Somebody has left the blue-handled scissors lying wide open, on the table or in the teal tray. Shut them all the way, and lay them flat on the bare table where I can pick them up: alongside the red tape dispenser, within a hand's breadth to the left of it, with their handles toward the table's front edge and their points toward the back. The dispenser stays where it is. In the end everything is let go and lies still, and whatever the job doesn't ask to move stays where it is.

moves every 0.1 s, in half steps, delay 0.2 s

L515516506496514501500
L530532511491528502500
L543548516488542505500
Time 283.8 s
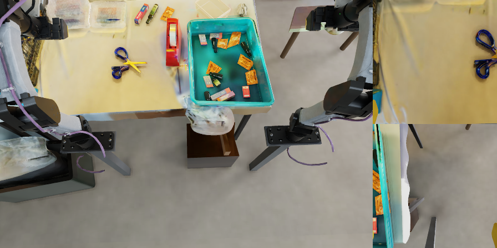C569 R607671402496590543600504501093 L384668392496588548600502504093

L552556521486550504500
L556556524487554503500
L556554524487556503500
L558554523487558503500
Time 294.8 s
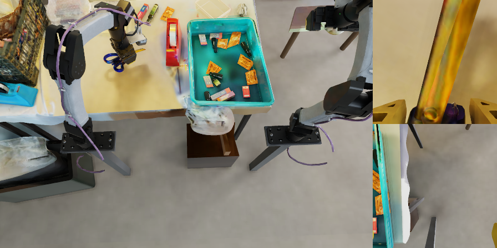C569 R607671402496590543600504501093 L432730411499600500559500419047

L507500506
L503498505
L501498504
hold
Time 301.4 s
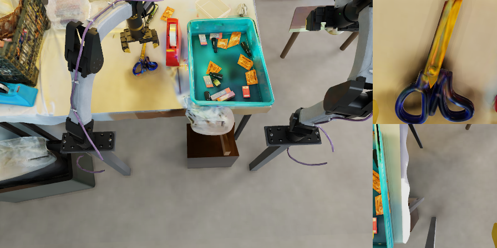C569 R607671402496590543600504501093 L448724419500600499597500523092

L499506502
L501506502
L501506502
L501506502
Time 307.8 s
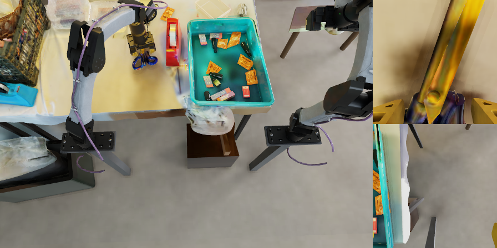C569 R607671402496590543600504501093 L448734420500600499597501524049

L498534516
L495546509495498503490
L495550509495498503490
L495554509495498503490
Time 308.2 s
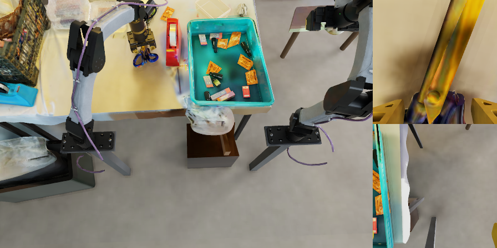C569 R607671402496590543600504501093 L449732423501600502597499524049

L496558507493498502490
L495558505493498504490
L493558502493498504490
L493556502491498504490
L494556500491498504490
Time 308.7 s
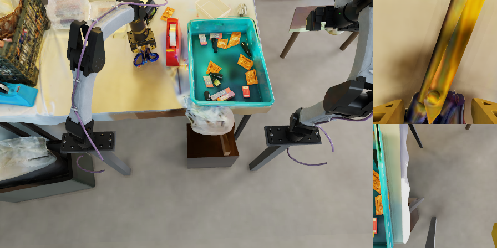C569 R607671402496590543600504501093 L449733423502600503597498524049

L494554500491498504490
L494554500491500504490
L494548498493500504490
L496530499
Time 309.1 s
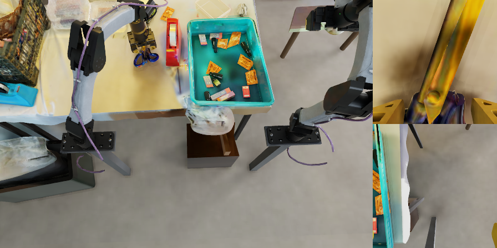C569 R607671402496590543600504501093 L449736424501600501597499525049

L499510498
L501506498
L499506498
L499506498
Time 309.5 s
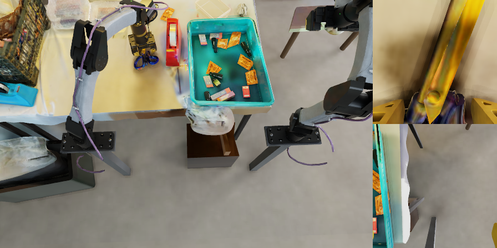C569 R607671402496590543600504501093 L449739424500600499597500525049

L499506498
L499506496
L499506496
L499506496
L499506496
L499504496
L499506496
L499504496498500501522
L499504496498500501522
L499504496498500501519
hold
L500494500
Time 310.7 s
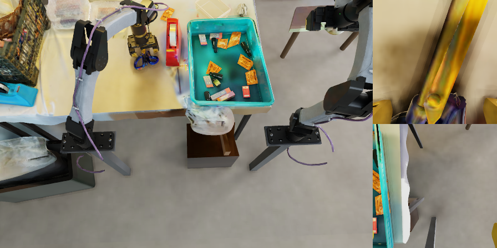C569 R607671402496590543600504501093 L448740423500600499597501525070

L502494501
L500468500
L499442498
L491402487508500502500
L484368477518500503500
L472340461529500506500
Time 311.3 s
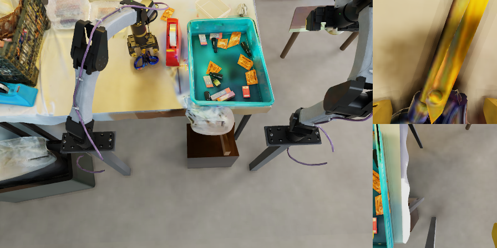C569 R607671402496590543600504501093 L448738423499600498597501525070

L476358466528498504500
L476356460532500505500
L485410473521498506500
L486448475511496505500
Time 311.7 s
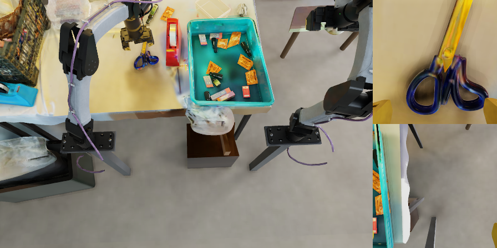C569 R607671402496590543600504501093 L445719420498599511597499524070

L491466487508496502500
L493474490506496502500
L494472490506496500500
L496468493506496500500
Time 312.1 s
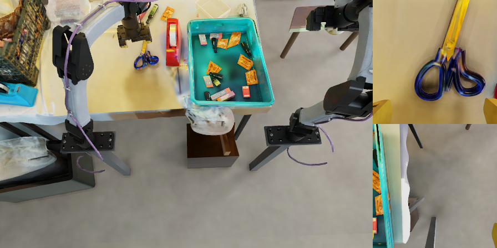C569 R607671402496590543600504501093 L444716418495599513597501523070

L498470491504496499500
L500474494
L501484498
L501492502
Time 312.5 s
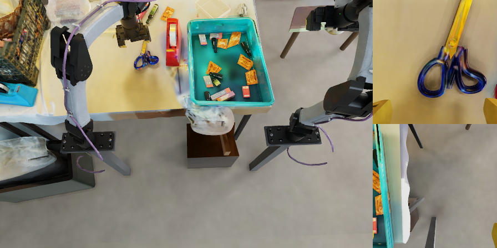C569 R607671402496590543600504501093 L443713417495599515597501525070

L501496504
L503496505
L503496505
L503496505
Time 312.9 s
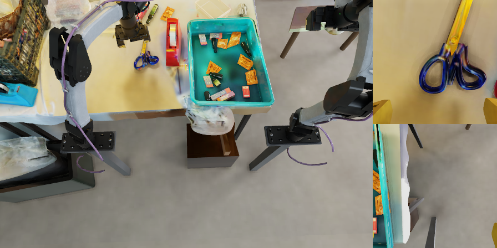C569 R607671402496590543600504501093 L443713416495599514597502525070

L503498505
L501500504
hold
hold
hold
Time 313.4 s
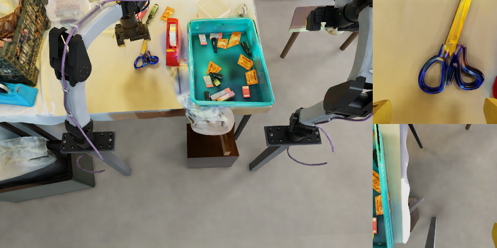C569 R607671402496590543600504501093 L443712416495599515597501525070

hold
hold
hold
hold
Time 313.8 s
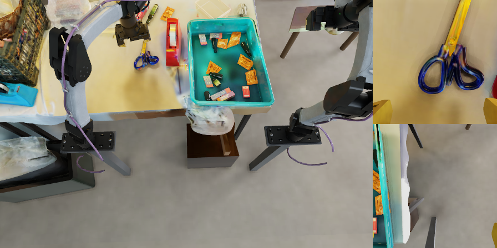C569 R607671402496590543600504501093 L443712416495599515597501525070

hold
hold
hold
hold
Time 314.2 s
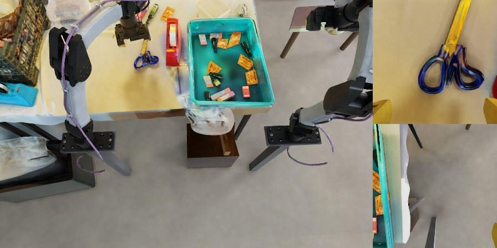C569 R607671402496590543600504501093 L443712416495599515597501525070

hold
hold
